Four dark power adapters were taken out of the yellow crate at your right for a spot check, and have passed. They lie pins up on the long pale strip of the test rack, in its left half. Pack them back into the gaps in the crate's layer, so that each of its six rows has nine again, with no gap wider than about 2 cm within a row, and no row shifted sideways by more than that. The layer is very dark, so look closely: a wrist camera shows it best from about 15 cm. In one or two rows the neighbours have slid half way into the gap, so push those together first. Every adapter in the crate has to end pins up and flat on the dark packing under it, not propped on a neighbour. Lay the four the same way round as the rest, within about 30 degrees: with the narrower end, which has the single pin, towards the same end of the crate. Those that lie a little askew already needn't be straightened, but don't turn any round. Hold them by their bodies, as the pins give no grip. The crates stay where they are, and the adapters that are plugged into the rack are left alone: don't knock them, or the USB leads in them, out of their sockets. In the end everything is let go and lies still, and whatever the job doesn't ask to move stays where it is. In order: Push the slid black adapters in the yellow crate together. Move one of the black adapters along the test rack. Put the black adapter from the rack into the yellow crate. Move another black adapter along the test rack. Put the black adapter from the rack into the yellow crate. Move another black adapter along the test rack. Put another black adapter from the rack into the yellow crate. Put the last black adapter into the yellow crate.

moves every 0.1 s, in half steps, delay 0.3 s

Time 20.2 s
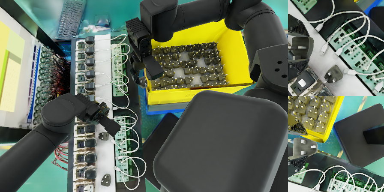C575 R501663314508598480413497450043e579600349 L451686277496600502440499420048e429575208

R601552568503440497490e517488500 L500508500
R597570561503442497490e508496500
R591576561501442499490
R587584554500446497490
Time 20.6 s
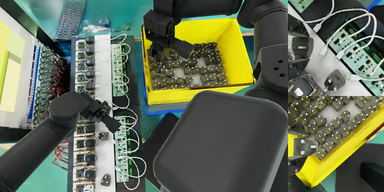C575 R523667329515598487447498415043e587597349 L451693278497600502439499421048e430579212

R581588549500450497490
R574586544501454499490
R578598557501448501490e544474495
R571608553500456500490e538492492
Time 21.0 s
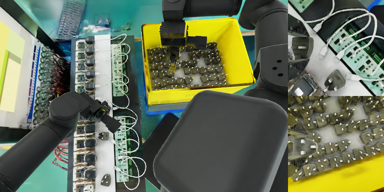C575 R541684340520598496484499401043e588598348 L451693279496600502439499421048e430579212

R557616545500462500490e527506493
R539598529499472501490e513510496
R527578510497482500490
R517536494497494497490
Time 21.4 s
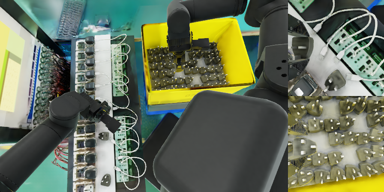C575 R549697346520598501502501400043e591596348 L450693279496600502439499421048e430579212

R503508497
hold
hold
hold
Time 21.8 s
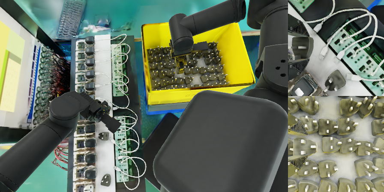C575 R554709348520598502512500401043e592597348 L450693279496600502439499421048e430579212

R503506506 L500508500
R504512510 L499514499
R504516507 L499518499
R504518501 L497520497
R501520499 L500520497
R501520499 L500520497
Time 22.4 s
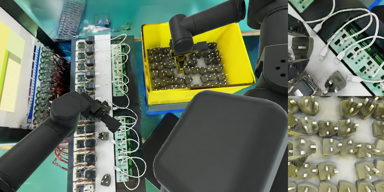C575 R554711350520598502512500401043e592598348 L450694279496600502439500421048e430580213

R501520499e484500504 L500520497
R501520499e483500503 L499520496
R499510504 L499520496
R497504503 L499520499
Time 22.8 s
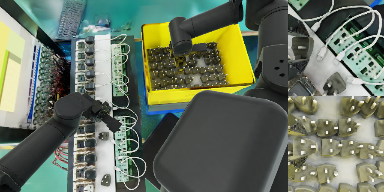C575 R554714350520598502512500401043e591599348 L450697279496600502439500421048e430582214

L499520499
L500520497
L500512497
L500504497
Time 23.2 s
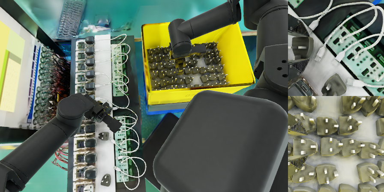C575 R554717349520598502512499401043e590599348 L450701279496600502439500421048e431584215

hold
hold
hold
hold
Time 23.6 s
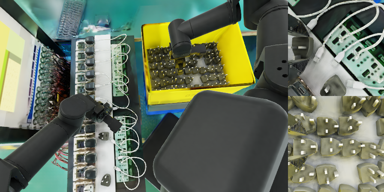C575 R554717350520598502512500401043e590599348 L450703279496600502439499421048e431585216

hold
R500500500501500499514 L500500497500500500514
R500500500501500499513 L500500497500500500511
R501498501500500500510 L500500500500500500509
R503500500
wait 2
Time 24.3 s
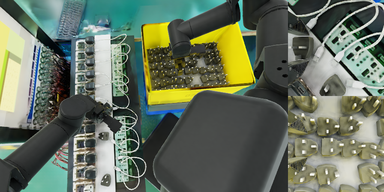C575 R554717350520598503512500401052e589599348 L450703279496600502439499421056e431585215

hold
R500472500 L500474500
R500446500 L501448499
R484410499501510501500 L504420493
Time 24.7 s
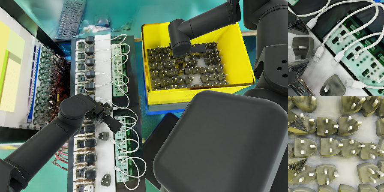C575 R554717350520598503512500401054e590598348 L450703279496600502439499421057e431584215

R473386490501520501500 L505406486500498500500
R442388479501534501500 L504420462499492496500
R422400468501548501500 L502442441498488493500e485484415
R405404454500562500500e459456513 L499472404497484492500e486504388
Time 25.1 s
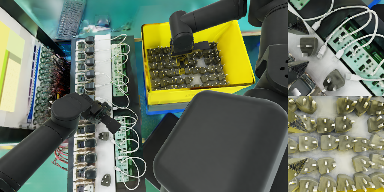C575 R554704347522598500506499400054e591595348 L450692277496600501439499420057e430579210

R393396446500574500500e468448510 L503488385497480489500
R385394443501586499500e482450507 L503498371493476487500
R383396439501592496500e494460503 L501498370494474486500
R387416432500592494500 L501498370494474486500e535534347
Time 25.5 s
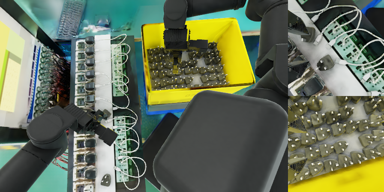C575 R541688339519598494480497402054e588590350 L450682262501600500447500415057e428576192

R393442429500582497500 L503498368496474484500e553544345
R397470428500574500500 L506500371497474483500
R393482426499572501500 L503500371497474486500
R394494425497568503500 L503504385500478489500
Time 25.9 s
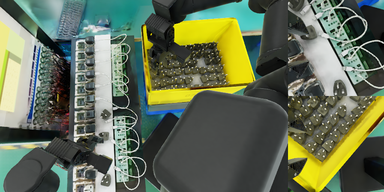C575 R518671326513598483426498433054e585584351 L450682235511599496464500407057e433580163

R437502453500538503500e459516502 L504504439500488494500
R439506451500540500500e448524499 L499506441500490494500
R410518437500562500500 L505520441500492494500
R391524416500564503500 L506540448500490497500
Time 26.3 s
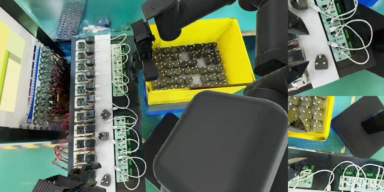C575 R497668313502598479403497477054e577583351 L450682212521598497479501402057e449588137

R393530418499562501500 L512540473
R393530418499558501500 L513536487e490490507
R394532422499552501500 L507520496e486488509
R397534419497548500500 L504506496
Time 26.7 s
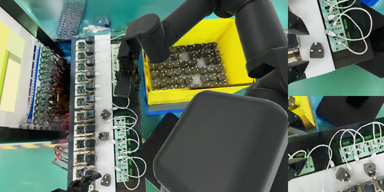C575 R481671304493598480401496516054e562588350 L451686202523597498483502401057e457592131

R421546434497534500500
R444556446497520500500
R473552473499510499500
R490540485
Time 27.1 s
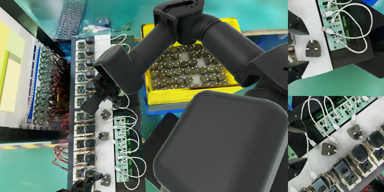C575 R459677290485598486416495554054e535604336 L452691201523597498484502401057e456590131

R494522497
R500510497
hold
hold
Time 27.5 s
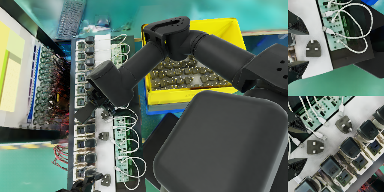C575 R452687283484598486421496561054e528613327 L452691201523597498484502401057e456590131

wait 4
R496516499500502500500 L504518499
R491534497 L507534498
R493548493 L511546494
R493552493 L513550493
R496546493 L513544493
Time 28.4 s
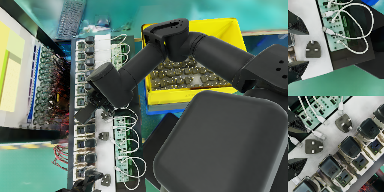C575 R451690283483598486421495561054e528614326 L453693201523597499484502401057e455590132

R497538494 L511536494
R497528494 L507528496
R499522496 L506524494
R499512499500502500481 L503514494497500500482
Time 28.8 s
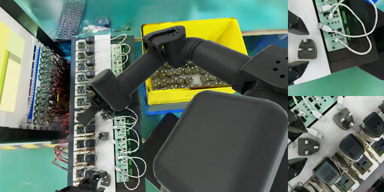C575 R449699281483598486421496561054e528618323 L455701201523597498484502401057e451590135

R500504500500502500481e497492503 L501506496497500500482
R500500500500500500485e496490504 L500502497500500500486
R497498503501500501493 L501500499500500500492
R499500504500500500493 L500500497500500500492
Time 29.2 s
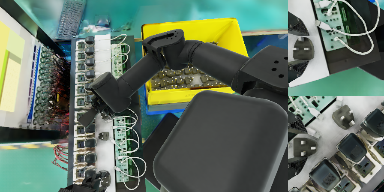C575 R449703281483598486422496562047e528620322 L456705201523597498484501401051e449590137

R500500503500500500493 L499502499500500500492
L500502500
hold
hold
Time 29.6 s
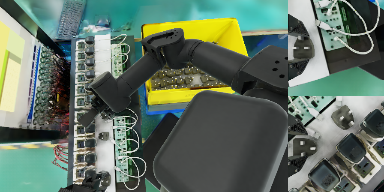C575 R449703280483598486421496562043e527619322 L456705201523597497484501401048e449590137

hold
R504472504500500500473 L501474499500500500468
R510444507 L501448499
R519408521499492501490 L503418514503488500490
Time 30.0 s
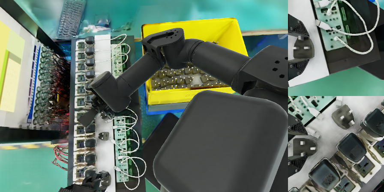C575 R449703281483598486422495562043e528618323 L456705201523597497484501401048e450590137

R531386531499484501490 L502402521503476500490
R552396559503472503490 L501418548503456500490
R570414571503462503490 L497442569503440500490e513492490
R589436587503456500490 L500468583503428500490e485488510
